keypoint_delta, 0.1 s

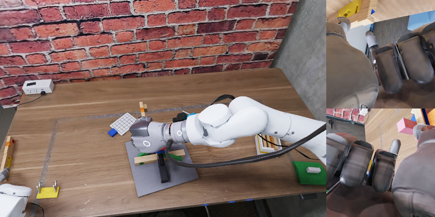R -61 601 417, -22 51 83, 97 5 22, 27, tips -57 -147 230, -54 -180 230, -26 -147 133, -5 -150 127, 11 -158 120. L -623 814 374, -11 87 48, -98 0 -21, 27, tips -72 150 216, -72 186 217, -34 149 119, -14 153 120, 4 157 115. Camera 873, 0 76 65, 100 0 0

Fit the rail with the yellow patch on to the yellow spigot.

R500500500496500499504500501t500500500i500501500m500500500r500500500l500500500 L499505490494500499503500503t500500500m500500500l500500500
